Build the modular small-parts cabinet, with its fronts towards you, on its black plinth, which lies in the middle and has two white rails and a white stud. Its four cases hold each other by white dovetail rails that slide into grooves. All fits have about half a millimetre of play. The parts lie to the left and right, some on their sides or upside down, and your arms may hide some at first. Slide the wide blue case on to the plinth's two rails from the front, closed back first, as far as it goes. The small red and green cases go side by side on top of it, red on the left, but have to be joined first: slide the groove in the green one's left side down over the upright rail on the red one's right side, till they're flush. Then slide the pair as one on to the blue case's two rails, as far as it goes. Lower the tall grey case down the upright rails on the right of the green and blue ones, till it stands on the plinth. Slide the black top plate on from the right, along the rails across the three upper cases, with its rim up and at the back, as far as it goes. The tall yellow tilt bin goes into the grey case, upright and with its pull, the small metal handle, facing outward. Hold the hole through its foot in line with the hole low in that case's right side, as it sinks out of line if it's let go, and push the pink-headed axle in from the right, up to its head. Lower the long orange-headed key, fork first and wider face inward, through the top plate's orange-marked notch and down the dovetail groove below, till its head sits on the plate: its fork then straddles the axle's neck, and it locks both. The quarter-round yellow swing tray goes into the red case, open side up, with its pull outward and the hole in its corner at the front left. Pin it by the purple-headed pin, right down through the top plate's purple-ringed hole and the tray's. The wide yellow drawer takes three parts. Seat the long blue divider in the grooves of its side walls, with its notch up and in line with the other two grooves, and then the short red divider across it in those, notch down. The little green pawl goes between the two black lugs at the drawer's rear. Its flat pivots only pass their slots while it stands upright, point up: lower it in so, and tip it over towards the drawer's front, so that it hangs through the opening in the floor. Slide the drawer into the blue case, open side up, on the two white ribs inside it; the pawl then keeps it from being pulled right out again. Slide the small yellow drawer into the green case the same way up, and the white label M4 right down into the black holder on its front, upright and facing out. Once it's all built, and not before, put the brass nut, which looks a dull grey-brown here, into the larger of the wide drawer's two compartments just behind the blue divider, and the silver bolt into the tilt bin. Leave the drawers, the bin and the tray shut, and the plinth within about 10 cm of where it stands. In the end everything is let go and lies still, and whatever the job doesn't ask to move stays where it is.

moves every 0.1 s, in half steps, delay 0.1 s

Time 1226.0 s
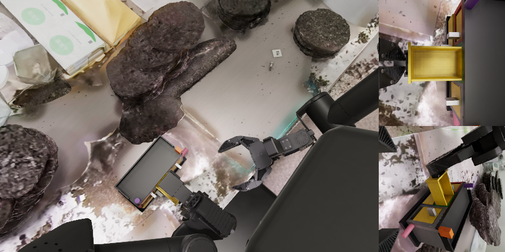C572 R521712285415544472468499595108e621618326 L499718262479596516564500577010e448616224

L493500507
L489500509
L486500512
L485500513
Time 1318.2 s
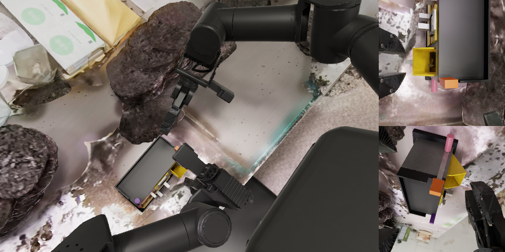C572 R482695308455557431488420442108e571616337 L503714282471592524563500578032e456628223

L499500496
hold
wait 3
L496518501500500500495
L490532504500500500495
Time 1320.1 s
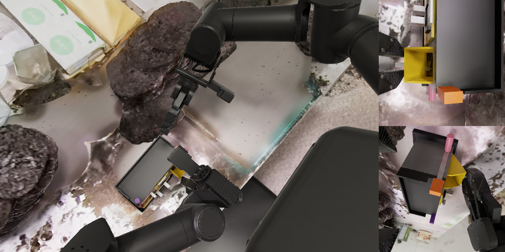C572 R482695308455557431488420442108e571616337 L500725283471593524563500578022e458631222

L501500501500500500495
L500500503500500500495
L500500503500500500495
L499500501500500500495
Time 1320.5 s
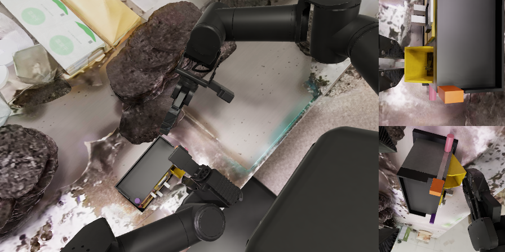C572 R482695308455557431488420442108e571616337 L500725283471593524563500578015e458631222

L499500501500500500495
L500500503500500500495
L500500503500500500495
L499500501500500500495
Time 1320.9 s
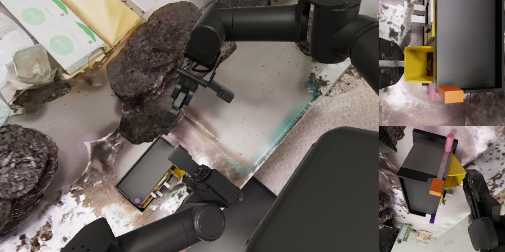C572 R482695308455557431488420442108e571616337 L500725283471593524563500578008e458631222

L499500501500500500495
L500500500500500500495
L499500501500500500495
L499500501500500500509
hold
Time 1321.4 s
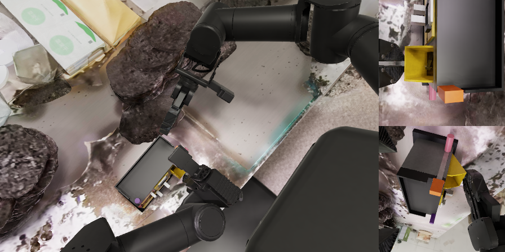C572 R482695308455557431488420442108e571616337 L500725283471593524563500578008e458631222

hold
hold
L496492504497500497500
L493482507496500493500
L490476510494500492500
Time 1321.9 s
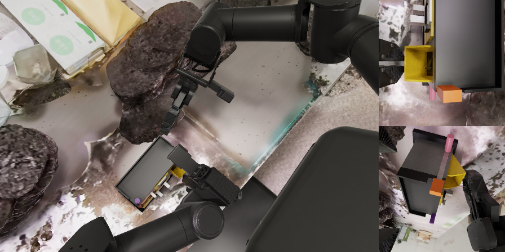C572 R482695308455557431488420442108e571616337 L500724283473594522563500578008e457629222

L486476512494500492500
L483478514496498493500
L483480514496498493500
L483482514496500493500
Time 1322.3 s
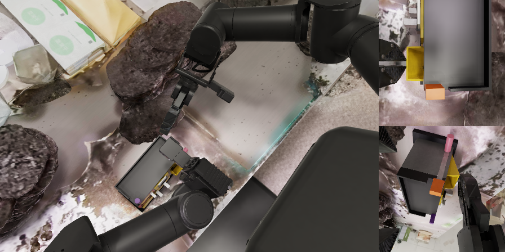C572 R482695308455557431488420442108e571616337 L498720285479596517563500578008e453625222

L482482516496500493500
L483486514496498496500
L483488514497498497500
L489494509499498499514
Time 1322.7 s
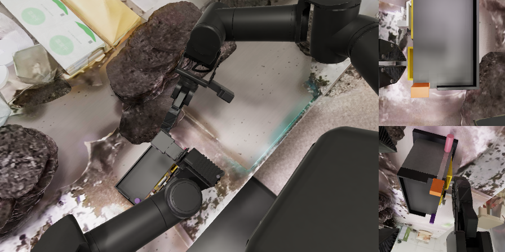C572 R482695308455557431488420442108e571616337 L496717286484598513563500577008e451623222

L490496507501498499514
L497500503500500500511
Le499492507
hold
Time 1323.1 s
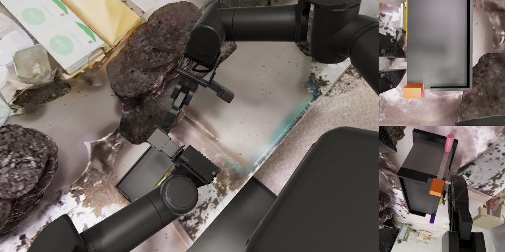C572 R482695308455557431488420442108e571616337 L495717287484598513563500578021e450622222

hold
hold
hold
L504492499
L504482499
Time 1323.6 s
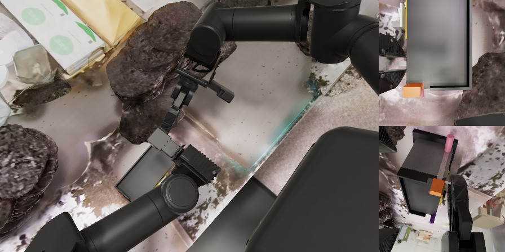C572 R482695308455557431488420442108e571616337 L495717287483598513563500578021e450620223

L507460496
L507444493
L507462498
L501486501
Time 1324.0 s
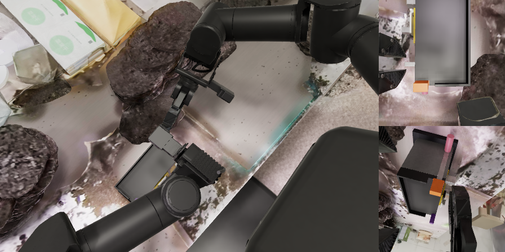C572 R482695308455557431488420442108e571616337 L496709286484598513563500578021e448619223

hold
hold
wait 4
L485488478500500500522
L471478452500500500522
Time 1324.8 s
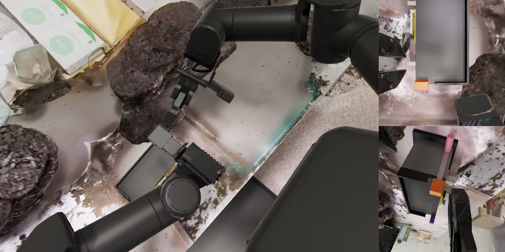C572 R482695308455557431488420442108e571616337 L495707285484598513563500578027e447617220

L462474441500500500516
L477484461500500500506
L477484464500500500523e474466475
L472478451500500500522e468458464
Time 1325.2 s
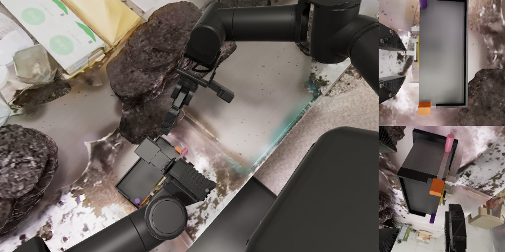C572 R482695308455557431488420442108e571616337 L490703275484598513563500578048e441613211

L461472443501500501516
L477484464501502501506
L478484462500502500523
L471478452500500500522
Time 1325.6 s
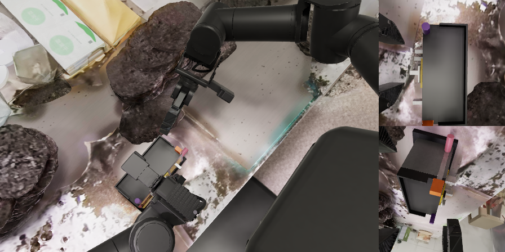C572 R482695308455557431488420442108e571616337 L484699266484598514563500578069e436606203

L464476445500498500516e479458441
L478484462500500500506e485464463
L480486469499502501523
L484486471500502500522
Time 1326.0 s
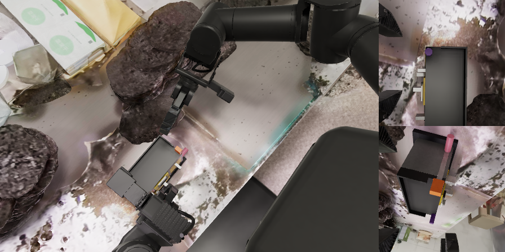C572 R482695308455557431488420442108e571616337 L478695258483598513563500578090e433600193

L483488472500500500517
L487490476500500500507
L488492483
L491494486
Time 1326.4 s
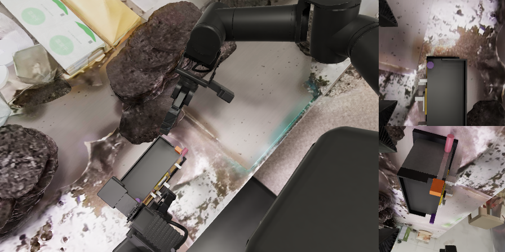C572 R482695308455557431488420442108e571616337 L475692253483598513563500578109e432597187

L493496487
L494496489
L494496489e497482492
L494496489e497480492
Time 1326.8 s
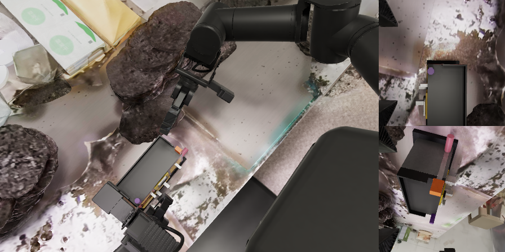C572 R482695308455557431488420442108e571616337 L473691251483598513563500578109e432595183

L496496490
L499500496
hold
hold
